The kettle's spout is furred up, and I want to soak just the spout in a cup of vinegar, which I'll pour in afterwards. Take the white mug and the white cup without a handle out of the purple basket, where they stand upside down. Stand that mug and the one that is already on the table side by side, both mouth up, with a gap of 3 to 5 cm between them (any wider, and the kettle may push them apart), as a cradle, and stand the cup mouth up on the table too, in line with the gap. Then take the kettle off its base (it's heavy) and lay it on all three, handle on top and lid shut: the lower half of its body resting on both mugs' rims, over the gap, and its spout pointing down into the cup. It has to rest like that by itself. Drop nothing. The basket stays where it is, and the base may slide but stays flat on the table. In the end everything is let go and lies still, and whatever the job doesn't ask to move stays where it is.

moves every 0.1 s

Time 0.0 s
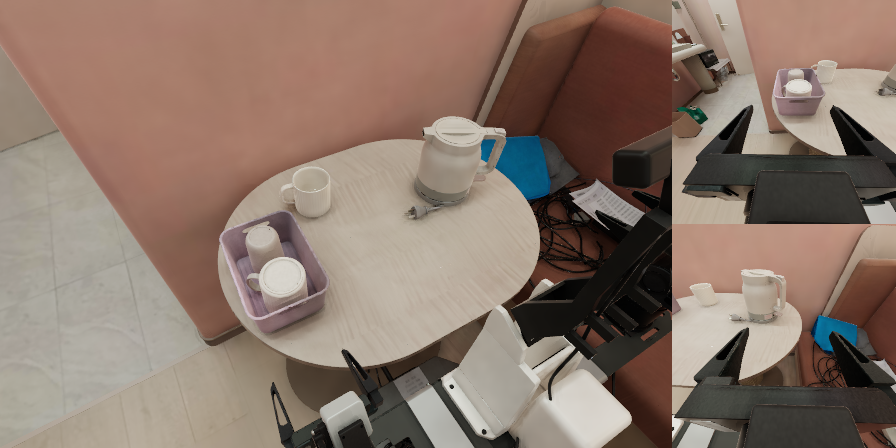C550 R632625366452507588588499548101 L489625290454506588589502546101

L498498503499500497500
L495496506497499494500
L490493516493498488500
L486489523491497484500
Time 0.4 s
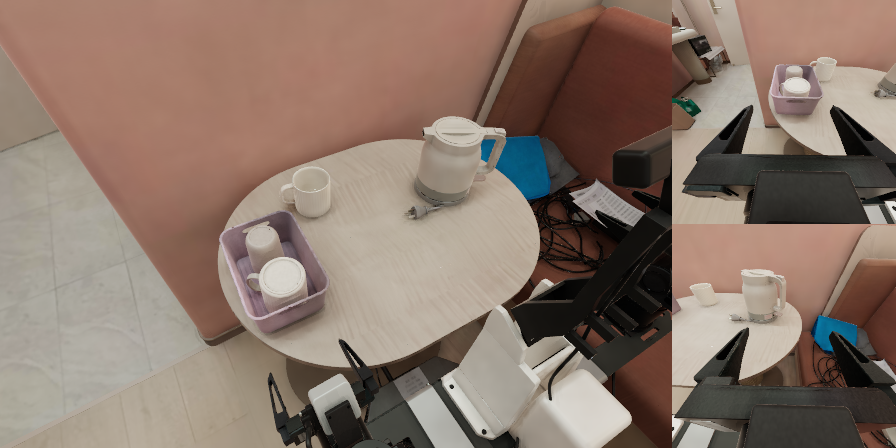C550 R632625366452507588588499548101 L488624293455512588589497546101

L479487532489496483500
L475487538489496482500
L475490548489496483500
L476492554489498486500
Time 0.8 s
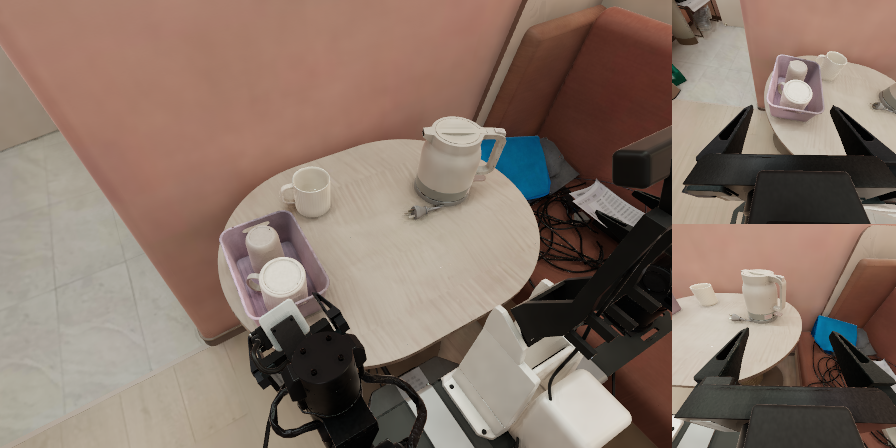C550 R632625366452507588588499548101 L479620307455535582583482553101

L486497563488502490500
L489499566488501492500
L502503569489503496500
L508505569489504499500
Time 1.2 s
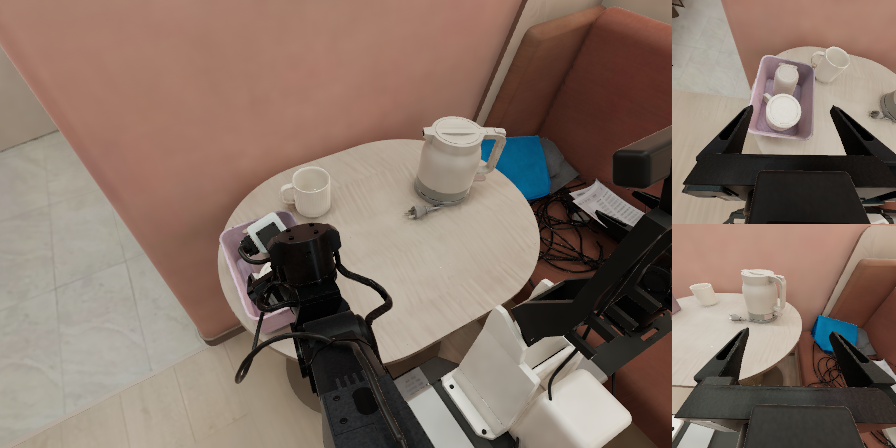C550 R632625366452507588588499548101 L476619331461551577582481554101

L517509568490505500500
L518510568491503501500
L521514567491503501500
L522516566492503502500
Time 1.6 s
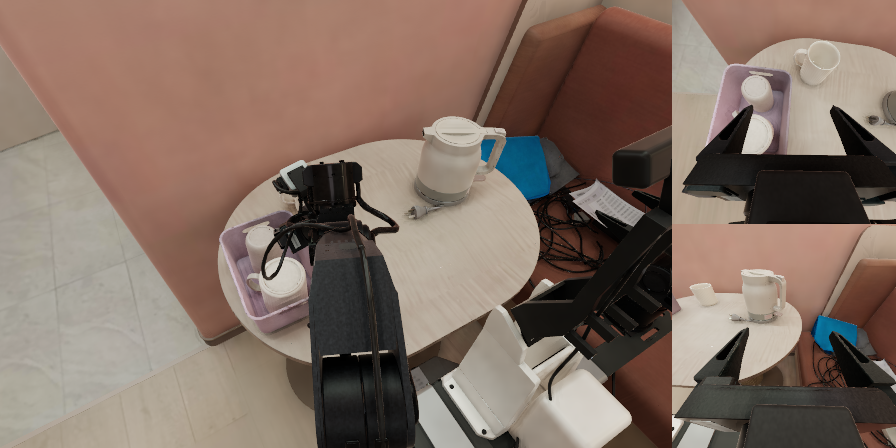C550 R632625366452507588588499548101 L483623357465561571585489551101

L519520565493501502500
L517523565493500502500
L511527563493499501500
L507530562493498501500
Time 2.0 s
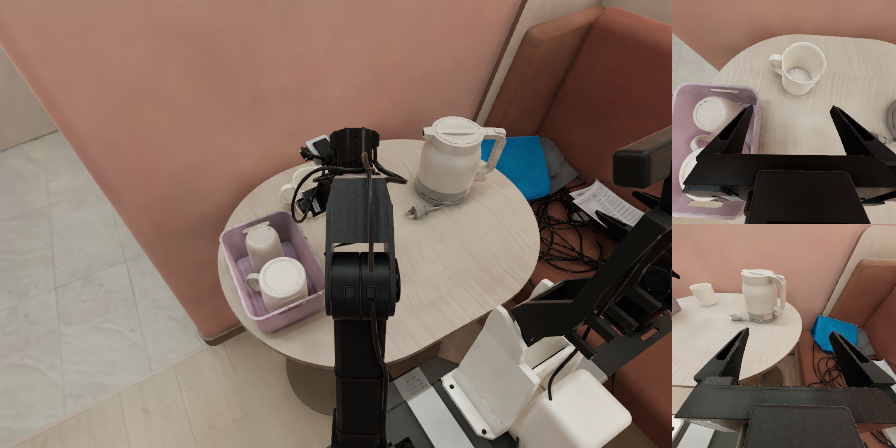C550 R632625366452507588588499548101 L490631381465567566586495551101

L499527551494497501500
L496523541496497500500
L495513523498498500500
L496504512
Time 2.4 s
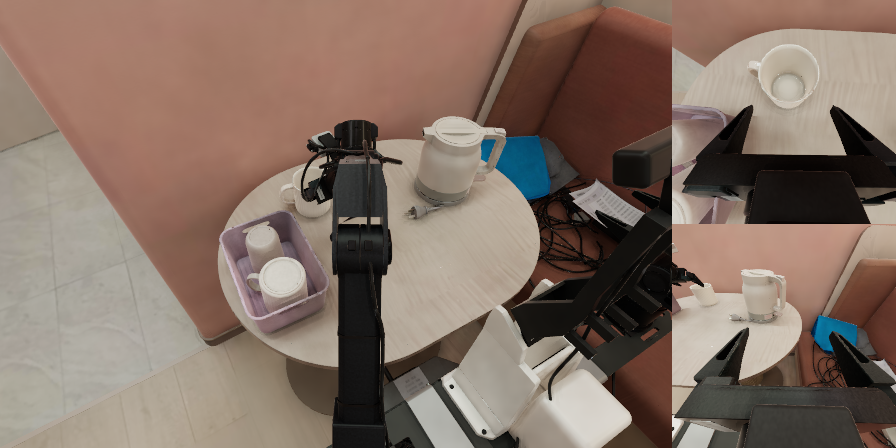C550 R632625366452507588588499548101 L491642397463571560585500553101

L496498503
L497498501
L498499500
L498499500
L498499500
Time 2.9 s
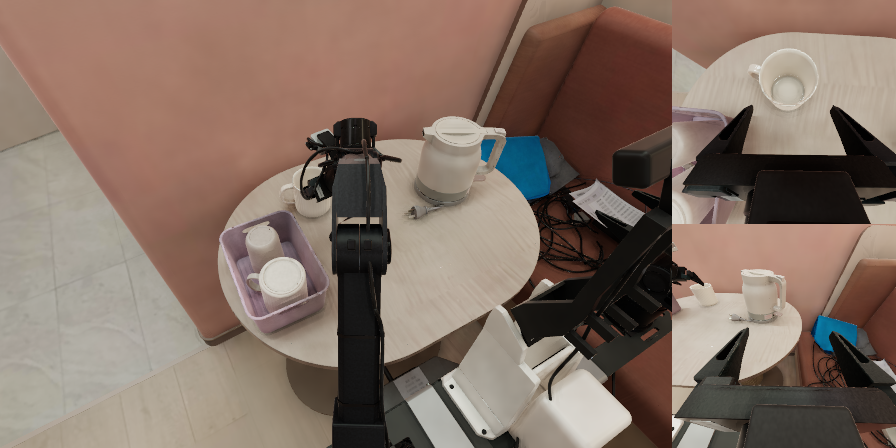C550 R632625366452507588588499548101 L491641398463571560585499553101

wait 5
L499501501
L497502503
L494505507
L492509509
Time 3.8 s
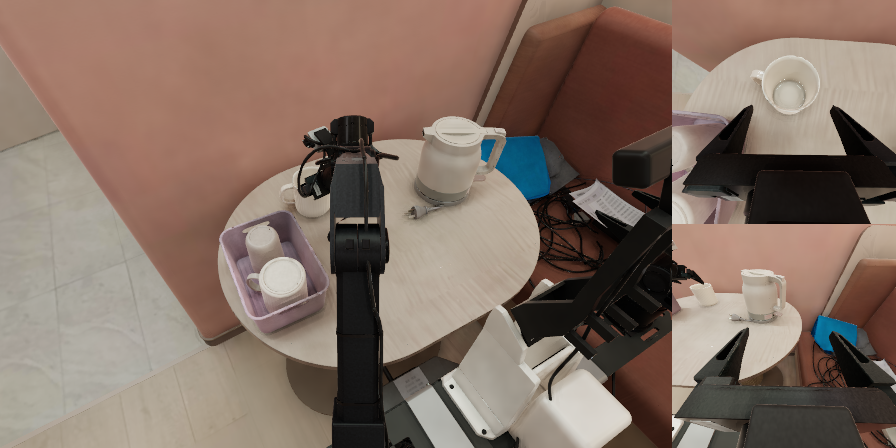C550 R632625366452507588588499548101 L488641399462570560584499554101

L490517513
L489521516
L489523519
L488524519
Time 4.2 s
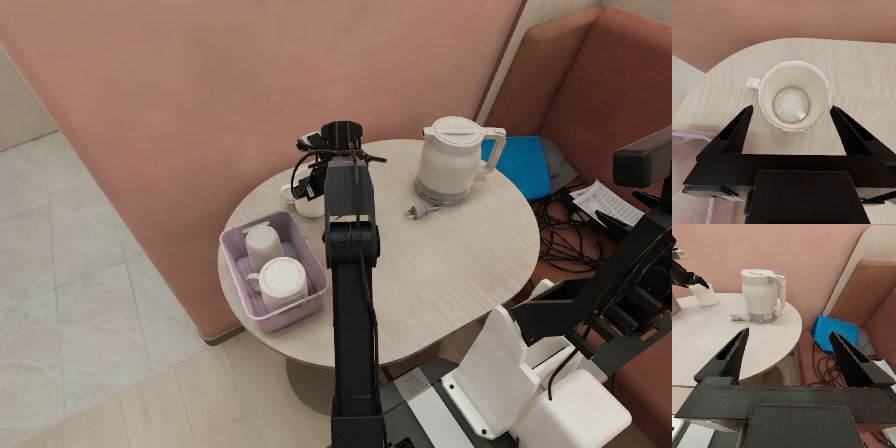C550 R632625366452507588588499548101 L484648405462570560584500554101

L490521517
L491518514
L495511510
L497507507
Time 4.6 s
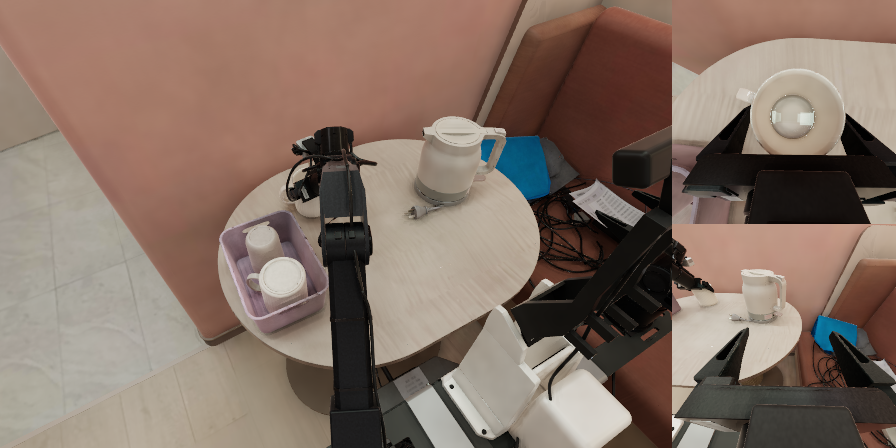C550 R632625366452507588588499548101 L481654409461571559584500554101

L499503504500501500460
L500502502500501500460
L500502501500501500460
L501502500500500500460
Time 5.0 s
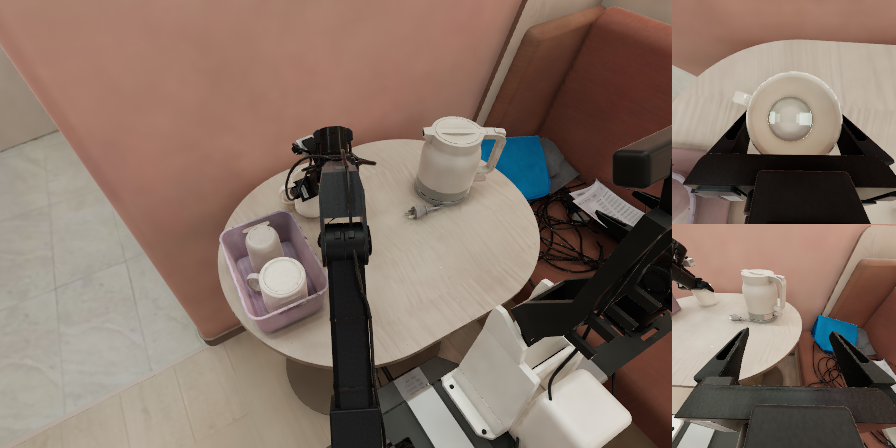C550 R632625366452507588588499548101 L481654410462570560584499553091

L500498500500500500460
L501495500
L504485499500501500490
L507477498499502500490
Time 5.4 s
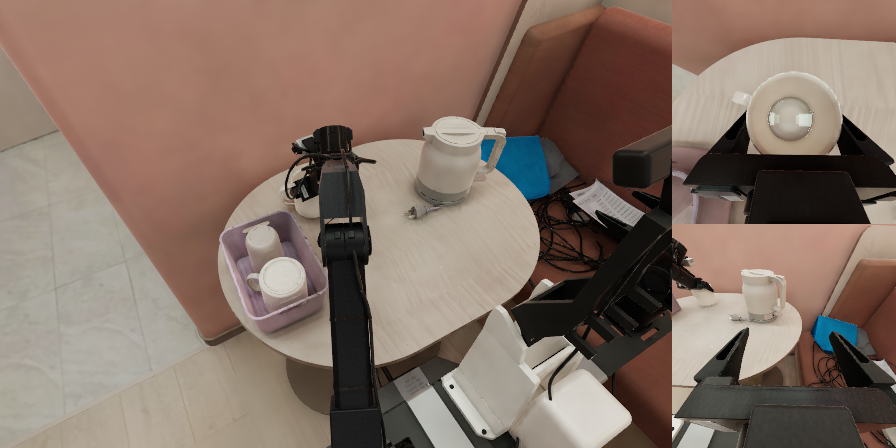C550 R632625366452507588588499548101 L481654409463572558585501553091

L524475492500507500490
L539471489502511499490
L557473481503515499490
L564478477504517500490
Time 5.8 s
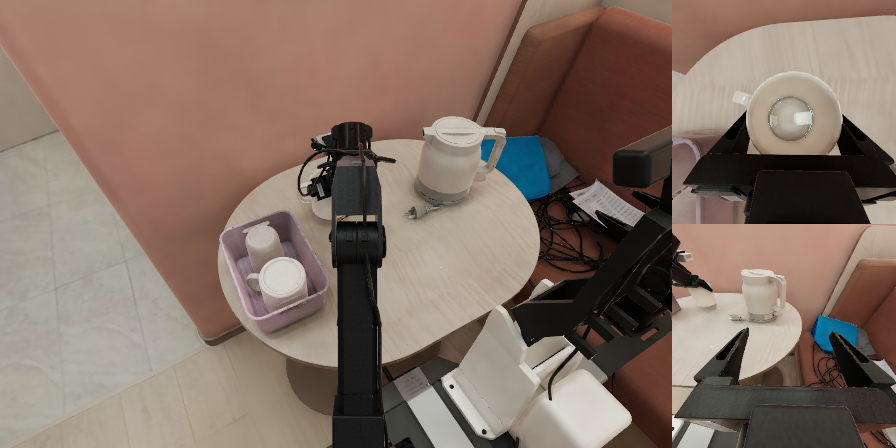C550 R632625366452507588588499548101 L493649404471574561590501543091

L564484470503518500490
L561489466502518499490
L559488463503518499490
L558487463504518500490
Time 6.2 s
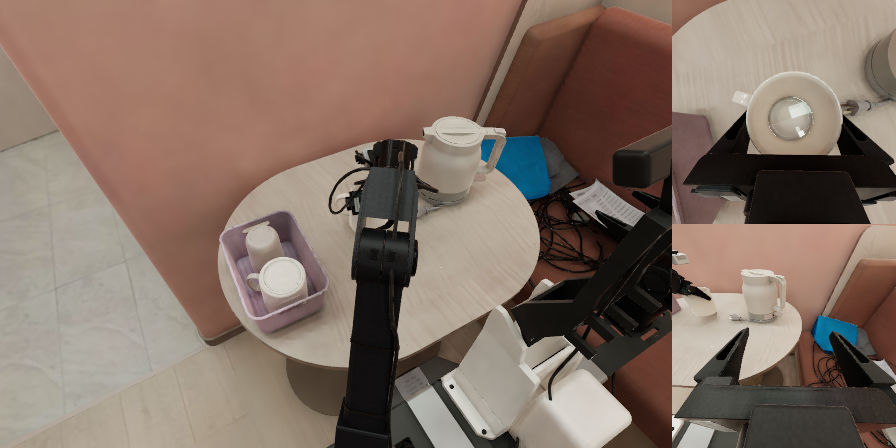C550 R632625366452507588588499548101 L519647389488574566599501516091

L551492467504516500490
L544497472504514499490
L526505483503509499490
L513509492503504499490
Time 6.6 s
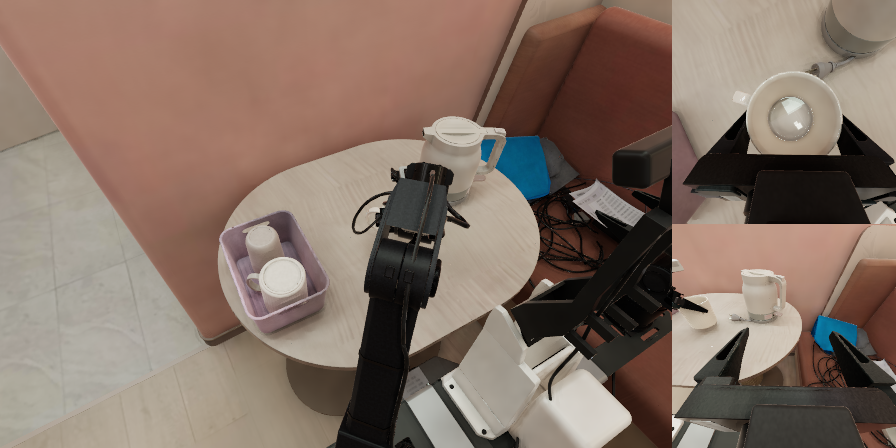C550 R632625366452507588588499548101 L534649379500573568600500500091

L503505500503501499490
L502501501
L502496503503500499490
L502493504504500499490
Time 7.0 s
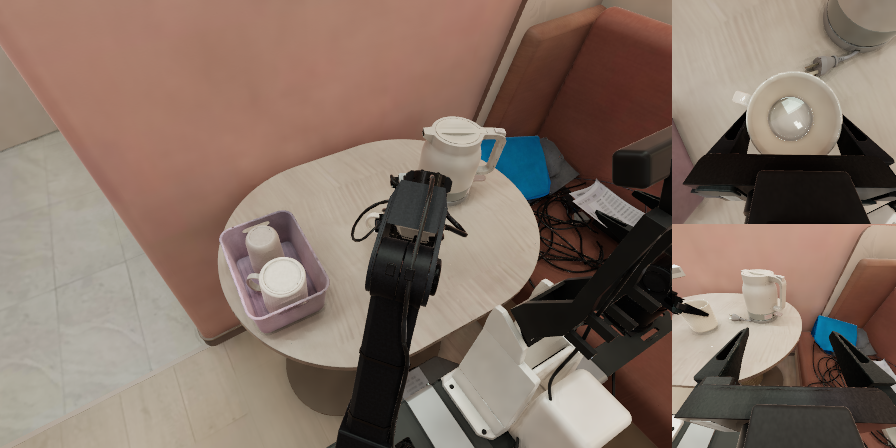C550 R632625366452507588588499548101 L534653378500573568600500499091

L502493503503500499490
L501494502
L501493503
L501493503
L501494502
L501495502
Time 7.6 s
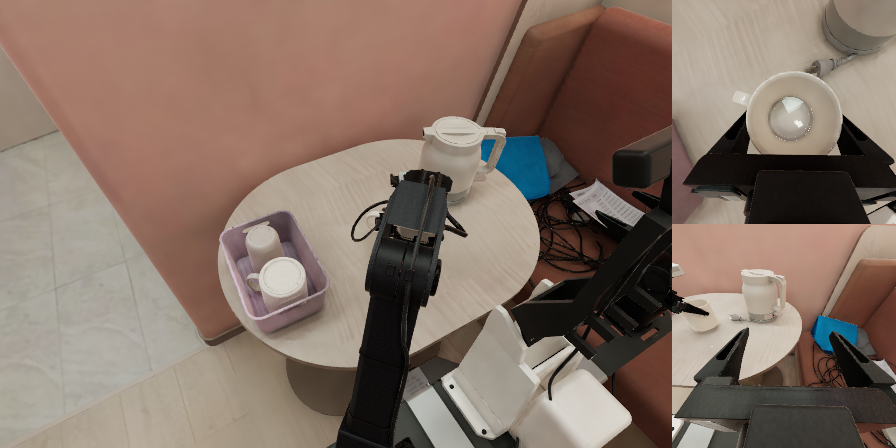C550 R632625366452507588588499548101 L534652379500572569600500500091

L500497501
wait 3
L500501501
L500502501
L500506501500499500490
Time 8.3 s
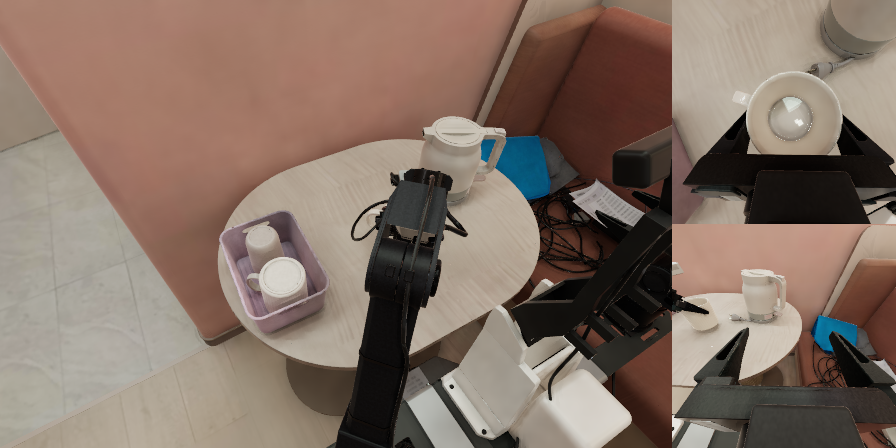C550 R632625366452507588588499548101 L534651379501571570600499500091

L500510501499498500490
L499515500
L499517499
L499513499
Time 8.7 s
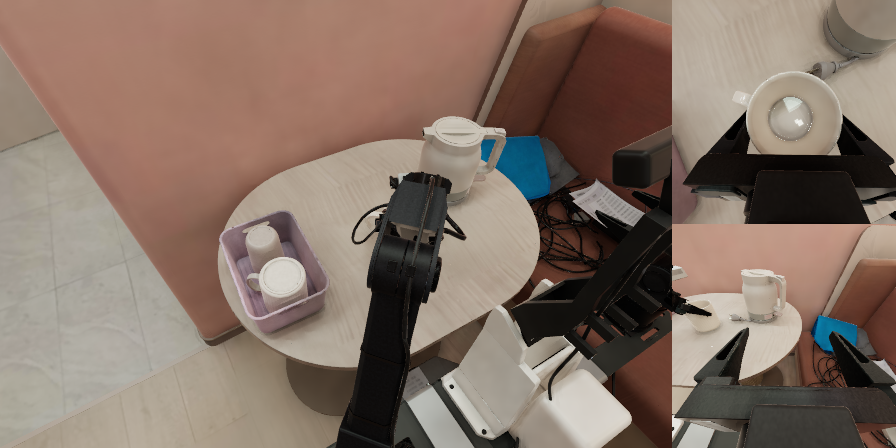C550 R632625366452507588588499548101 L534653380500571570600499501091

L500511498
L500508498499500500514
L499508497499500500511
L499508497498500500510
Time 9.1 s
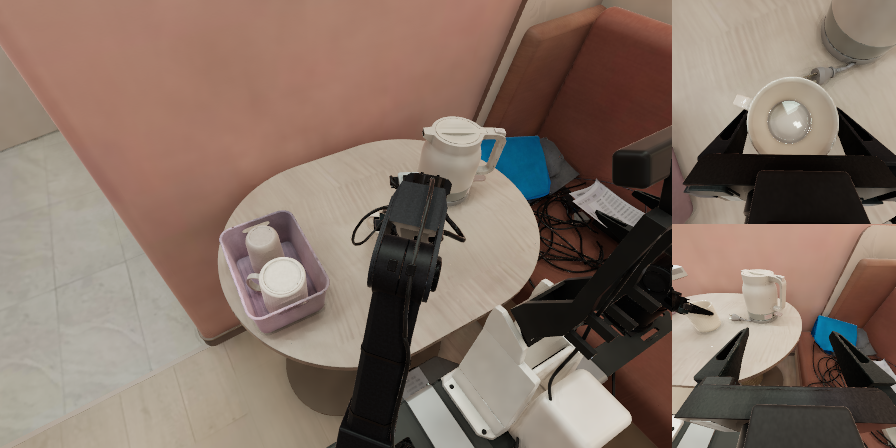C550 R632625366452507588588499548101 L534653381500569573600498501100

L499511494496500501500
L499508490496500501500
L499504486496500501500
L499493480497500501500
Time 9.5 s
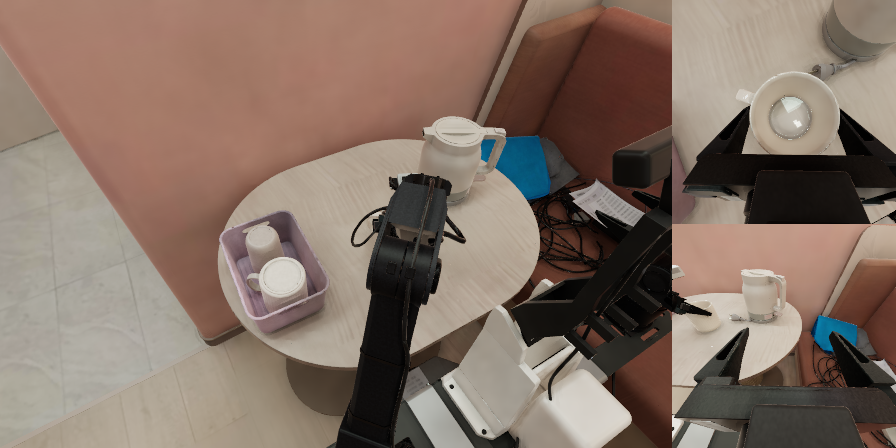C550 R632625366452507588588499548101 L534652379500569572600498502101

L500486475
L497479470497500501500
L494477467496499501500
L478476470495495501500
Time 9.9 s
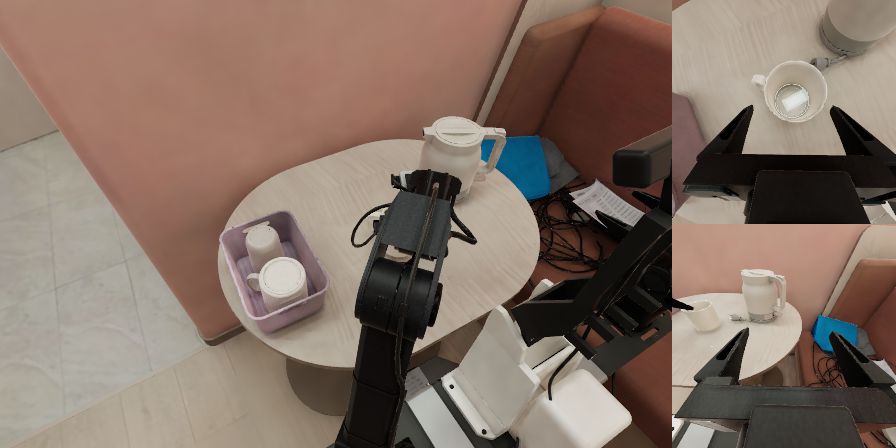C550 R632625366452507588588499548101 L533643370499570571600498503101

L464477473494492500500
L447480478491488500500
L438480482490485500500
L434483486490483499493
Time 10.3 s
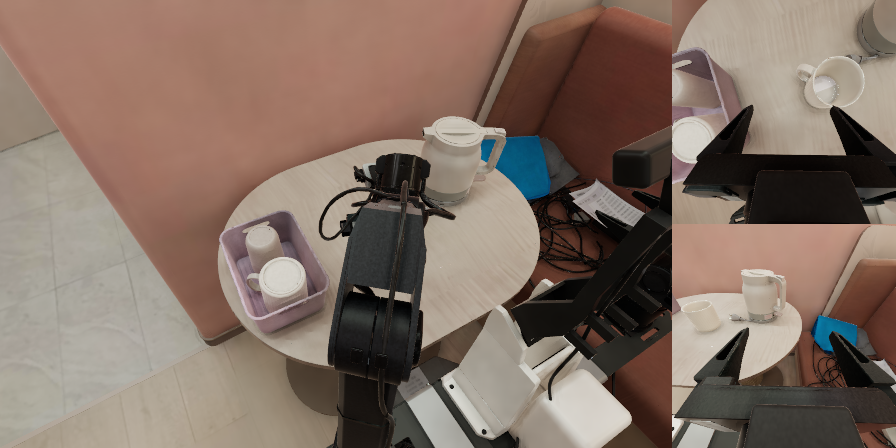C550 R632625366452507588588499548101 L512633361488577562598500520099

L433487487490482498493
L432495492489481497500
L432500496489481496500
L432510502490482495500
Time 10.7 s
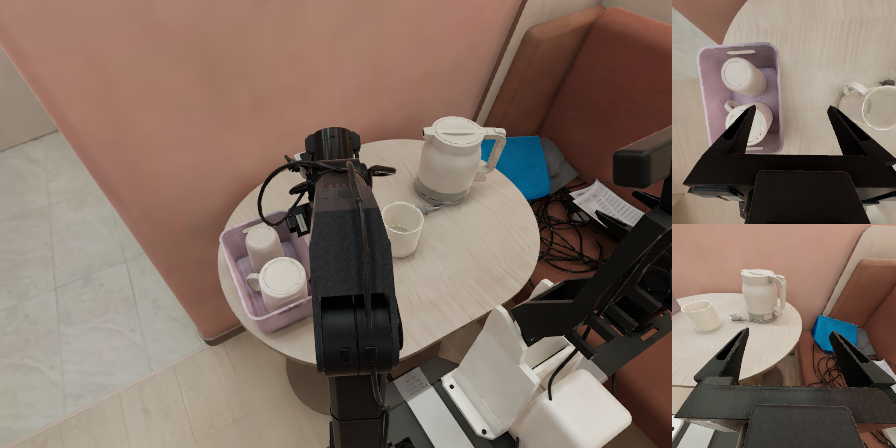C550 R632625366452507588588499548101 L486628359477584549590499543094

L432520505489483495500
L438525507491485495500
L445528508492487495500
L463523504494491496500
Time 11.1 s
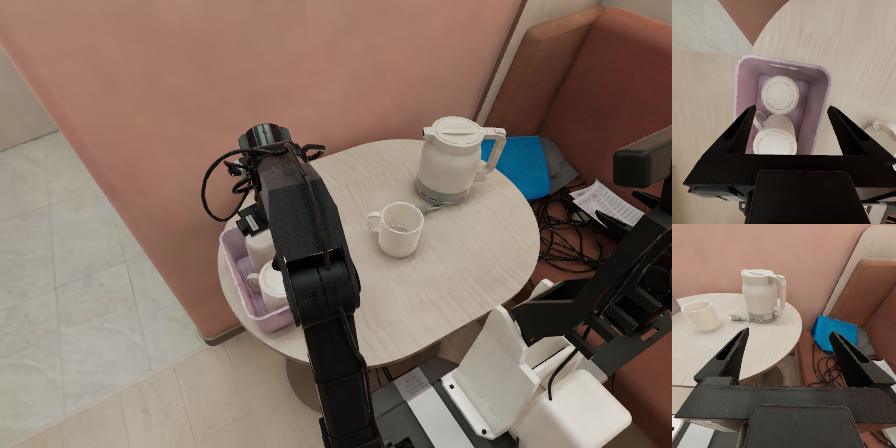C550 R632625366452507588588499548101 L465634363474589538581498559094

L478518502495495498500
L492512499497498498500
L498506499
L501506498
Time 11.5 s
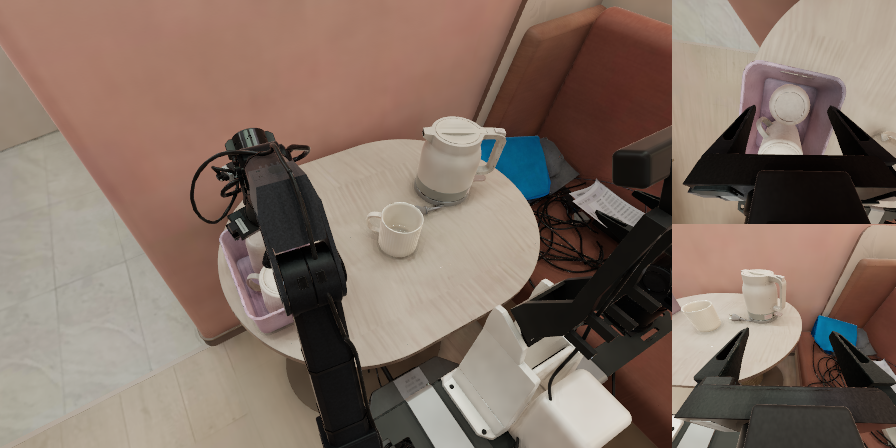C550 R632625366452507588588499548101 L459638364474590534578499562094

L501506498
L501506498
L501506498
L501504498
L500503498
L500502499
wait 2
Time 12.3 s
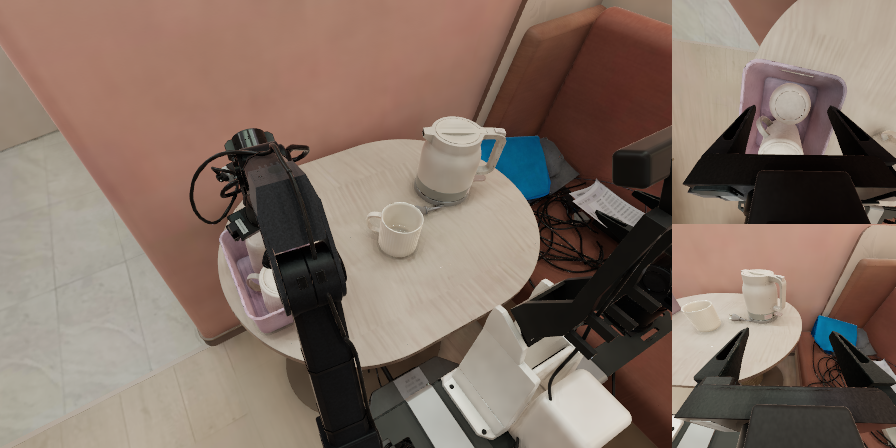C550 R632625366452507588588499548101 L460638363474591534578499562094

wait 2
R498494504499500501493 L500502500
R495488508498500502493 L500503500
R488476519495500505495 L499508501499500500500
R482466529493501507500 L499512501498500499500
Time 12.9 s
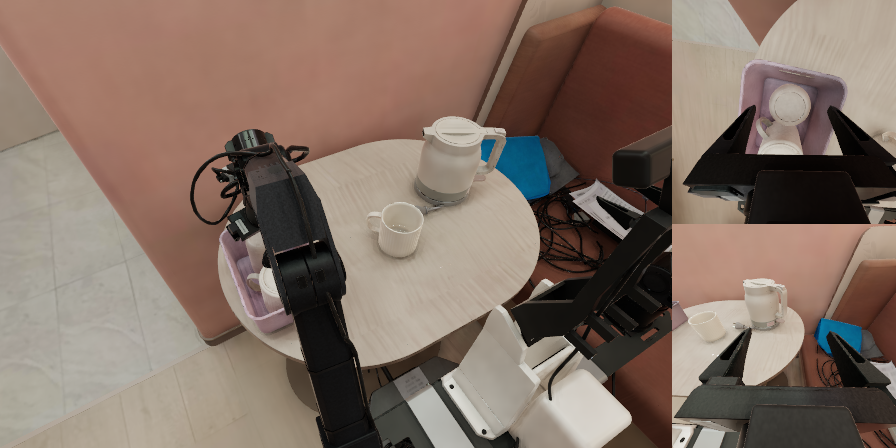C550 R629618370451506587587506548095 L459639364475591534578499562094

R475463539491500507500 L499521501
R472465546490500507500 L500526500
R463471547490497508500 L500530498
R457475546491494508500 L501530497
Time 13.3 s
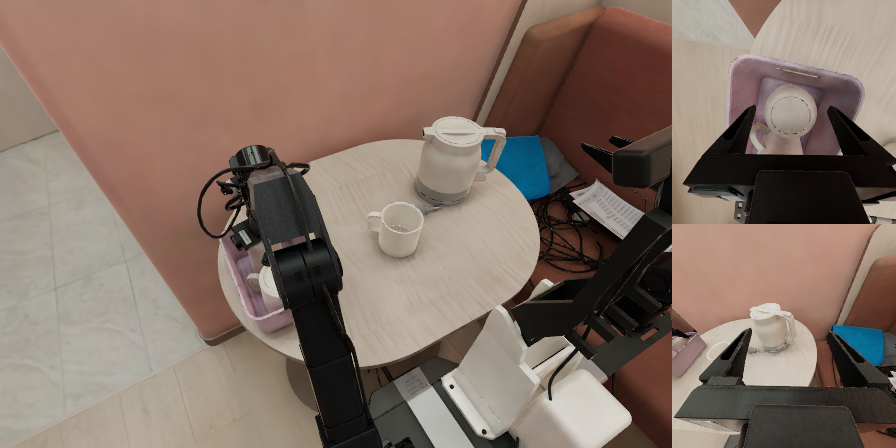C550 R618603386448507585584522549094 L459648364475591533578499562094

R445484535492486507500 L501524498
R438487528492481507500 L501519498
R432493515492477506500 L501511499499500500460
R431495508492476506500 L501506499499500500460
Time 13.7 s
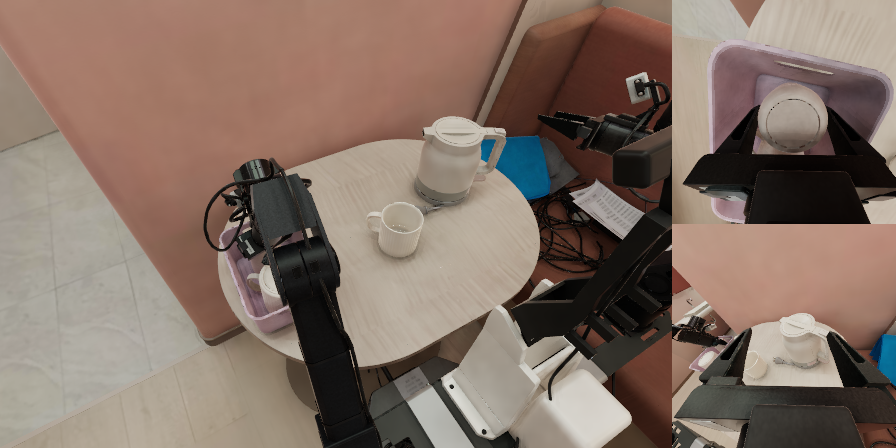C550 R595596394427508568566536567094 L459655364475591532578500562076

R429499499492473506500 L500503499500500500460
R429500496492473506500 L500501500500500500460
R430504492491473505500 L501501500500500500460
R430507489491472505500 L501500500500501500460
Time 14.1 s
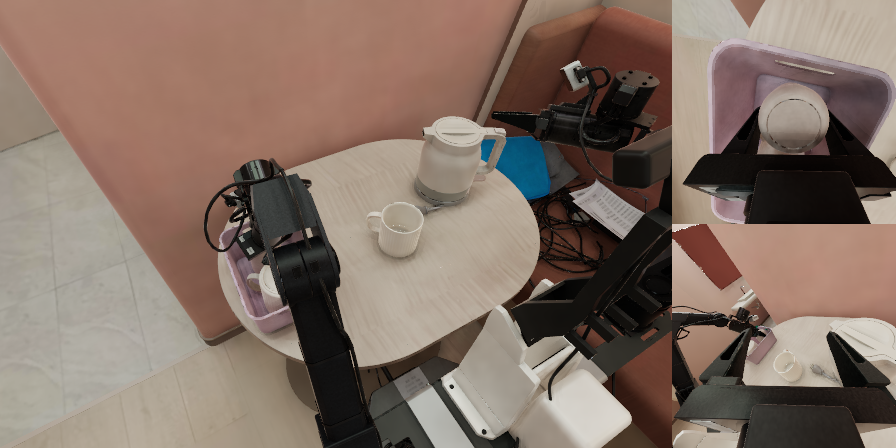C550 R568595391406505535532548581094 L459655364475591532578500562071

R432511486491471504500 L500494500
R434515484491471503500 L500487500
R439520482491471503500 L501474500
R443523480491471502500 L499463502
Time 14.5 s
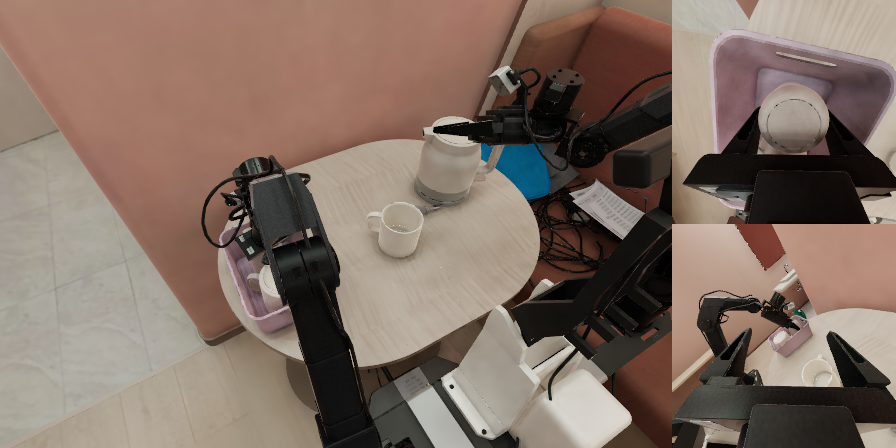C550 R547597385400501498499557582094 L460654362477593528578501562071

R450529481492471500500 L498449506504500501490
R455531481492472500500 L497443506504500502490
R467528487494478500500 L501445506506500499490
R476525490495483499500 L506450507507500497490
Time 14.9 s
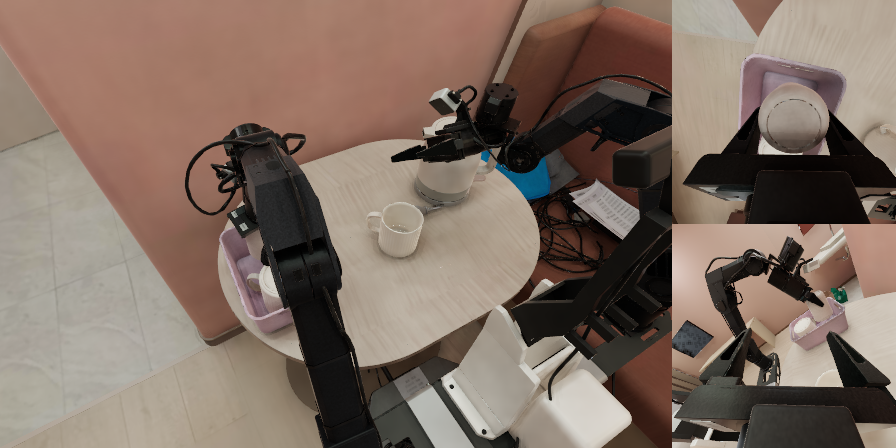C550 R530608377409498459468566568094 L461635363479593529579498562071

R487515496497491499500 L518461509510501489490
R494505499 L528470512514501483490
L536477512515502478490
R500498499 L541478511515503476490
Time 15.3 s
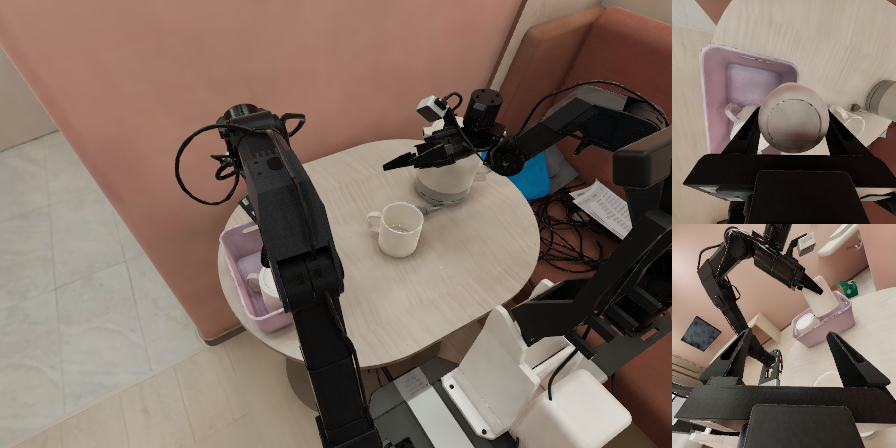C550 R528611377411498455465567565094 L471627367501591542576472559071

L543478510515503474490
L543478509514504474490
L542476507512505474490
L542475506511507474490
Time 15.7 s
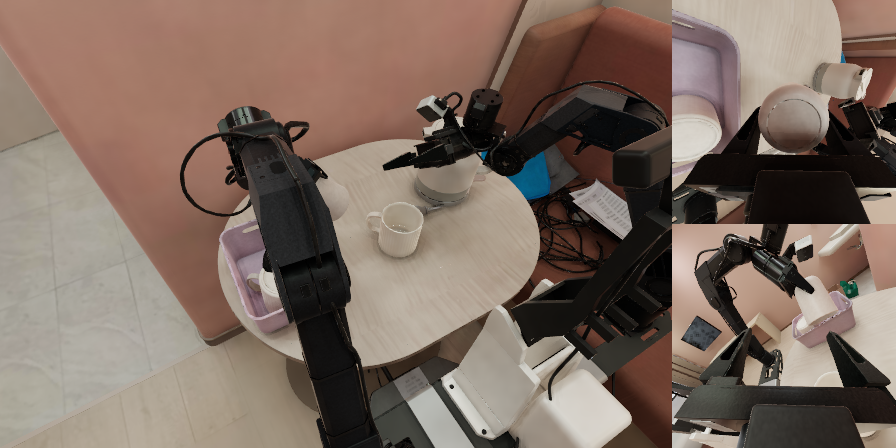C550 R528611376411497455465567565094 L490619370541572556556432547071

L543474504510508473490
L542473502509509473490
L534477500507508478490
L527481499506507483490
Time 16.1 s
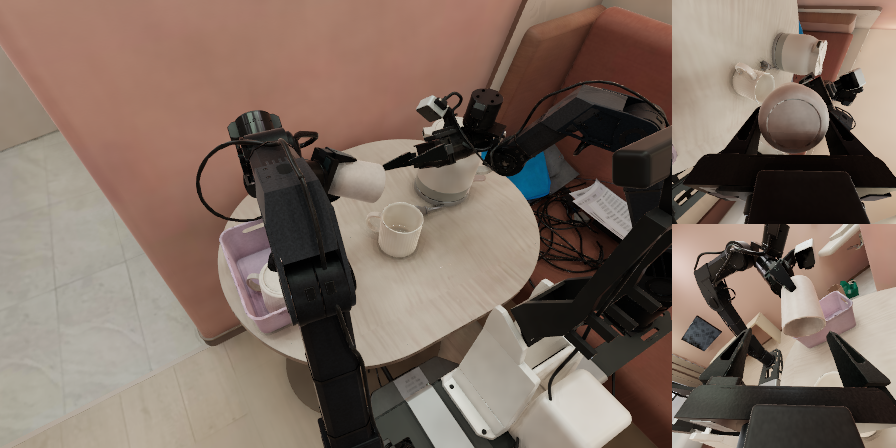C550 R528611376411497455465567565094 L505612371568548555532412536071

L516487499504504490490
L508491498503502496490
L503492499
L502492499
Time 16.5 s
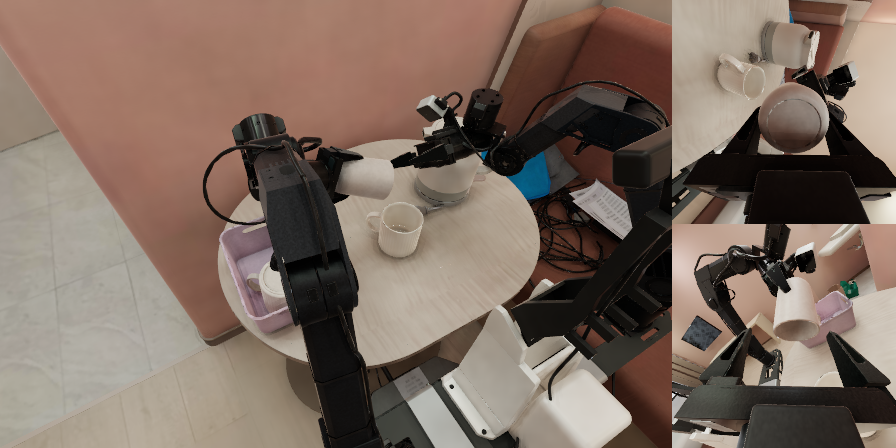C550 R528610376411497455465567565094 L508611371573543554527410534071

L502492499
L502492499
L502492499
L502494499
L501497500
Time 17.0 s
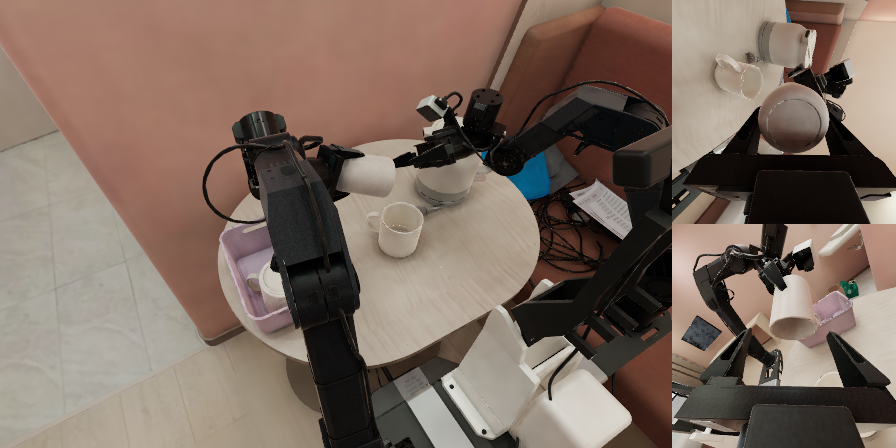C550 R528610376411497455465567565094 L508609371573542555527410532071

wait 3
R498501499
R497502499
R493505497
R489507495500499500500
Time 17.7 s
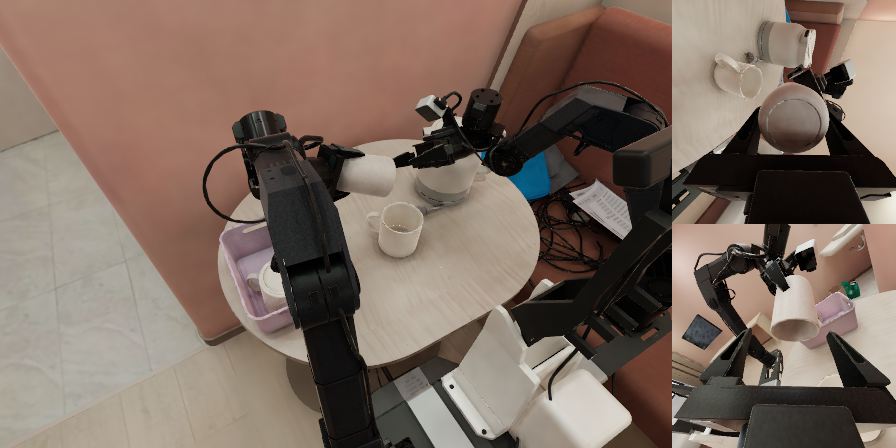C550 R526610375412497453463566565094 L508609371573542555527409532071

R482507491
R476506489
R475504487
R476503487
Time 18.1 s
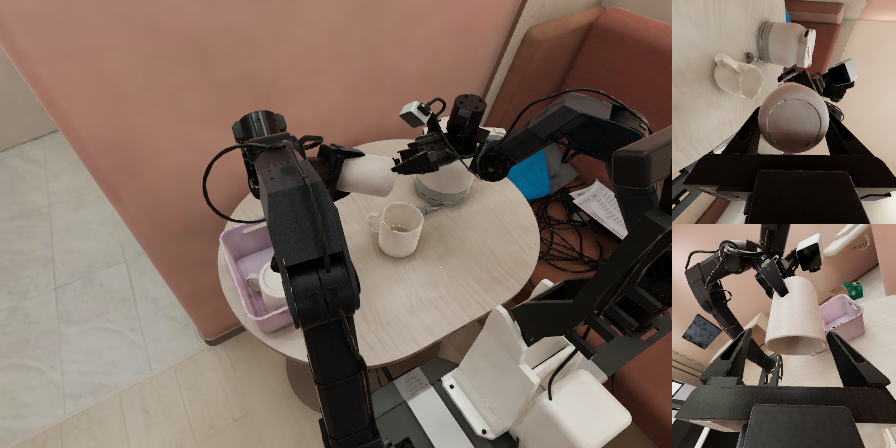C550 R518610371412496453462566565094 L508609371573542555527409532071

R481503491
R486504494
R492504498500501499460
R496504499500501499460
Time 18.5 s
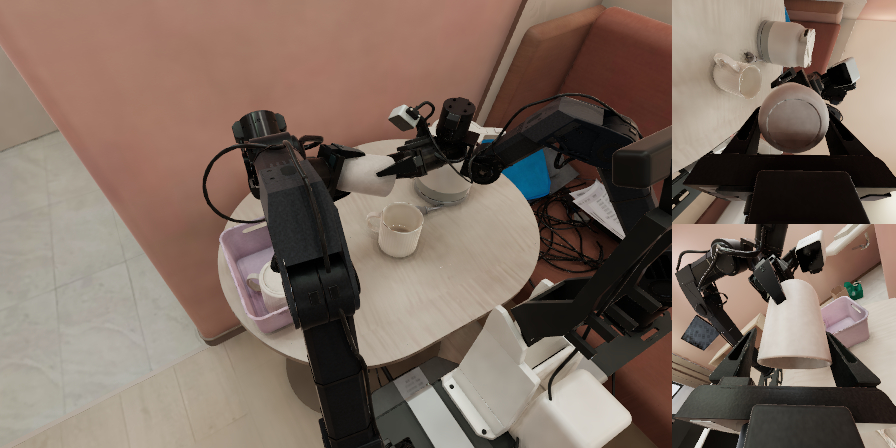C550 R514611369411497454463567565078 L509609371573541554527409532071

R498503500500500499460
R499502499501500499460
R499501498501500500460
R499502498500500500460
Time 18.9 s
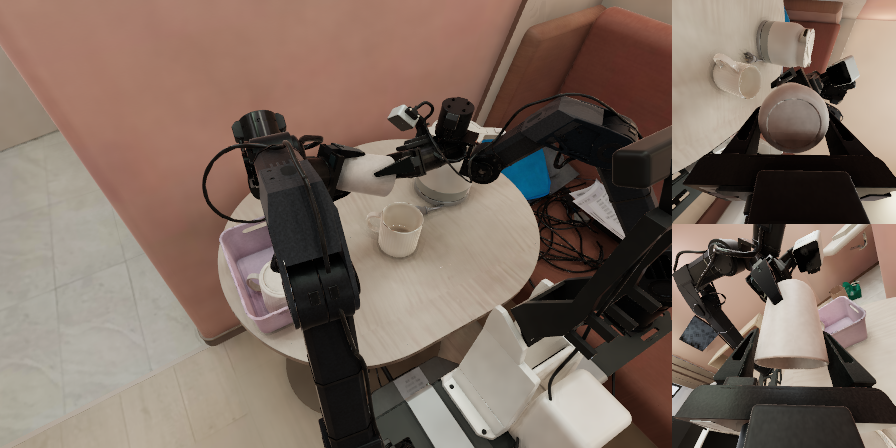C550 R513611369411497454464566565075 L509608371573541555527409532071

R499502498 L500501500499500500531
R500502498 L500501500499500500531
L500501500500500500526
R500498503 L500503499499500500507
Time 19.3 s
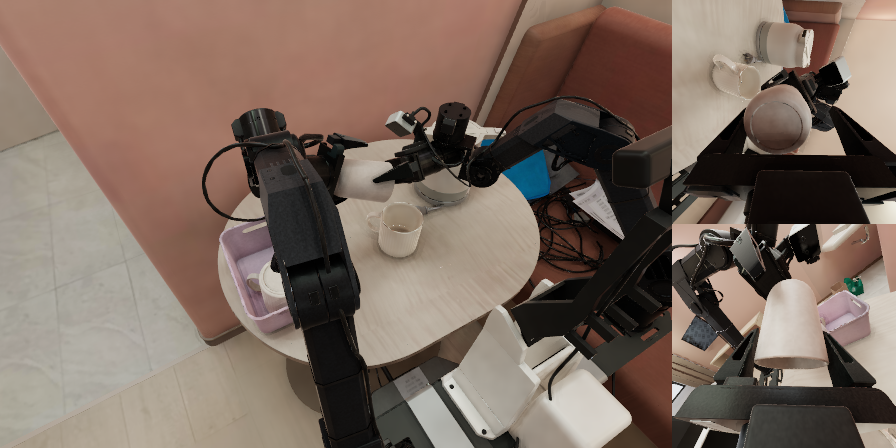C550 R513613368412498453465568564075 L508608371573541555528409531100

R501495503 L500502499
R500495502 L500502499
R500496501
R501497501 L498500498
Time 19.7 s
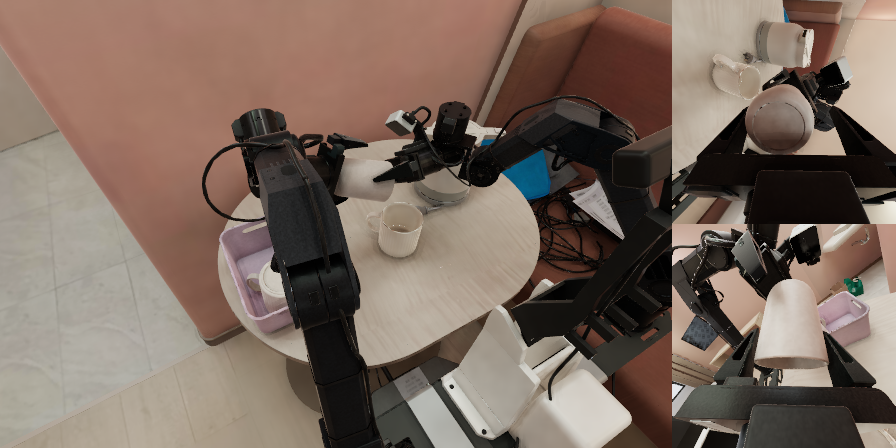C550 R513613368412498453464568564075 L509608371573541554528409532100

R502498501 L497499497
R508502502500500499490 L489494492
R513505503499500498490 L482489488
R513508501493501492490 L476490486501499503500
